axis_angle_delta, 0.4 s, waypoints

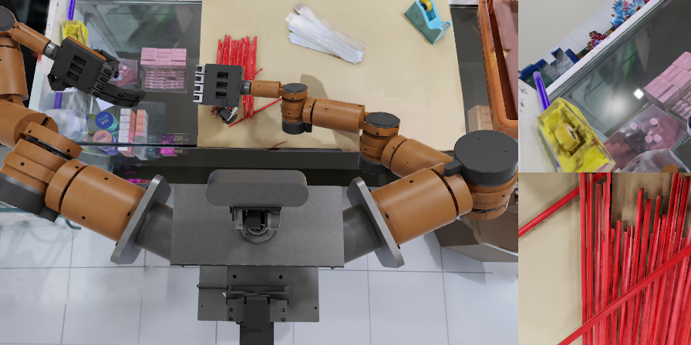R 366 153 22, 6 -6 -100, -68 -73 0, 7, tips -96 -84 138, -82 -93 137, -52 -100 131, -37 -90 43, -19 -109 35. L 439 511 90, 57 1 -82, 2 -100 0, 151, tips -94 46 167, -183 207 115, -160 232 111, -37 90 43, -19 109 34. Camera -146 -6 1270, 22 1 -98, 1 -100 0

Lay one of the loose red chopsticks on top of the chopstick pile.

right position: -0.1 0.0 0.1; rotation: -0.26 -0.25 0.93 0.1; gripper: 1.7; thumb: 0.0 0.2 0.2; index: -0.3 -0.6 0.6; middle: -0.7 -1.2 0.7; ring: 0.0 0.0 -0.1; little: 0.0 0.0 -0.1
left index: 0.0 0.0 0.0; middle: 0.0 0.0 0.1; ring: -0.1 0.0 -0.1; little: 0.0 0.0 0.0
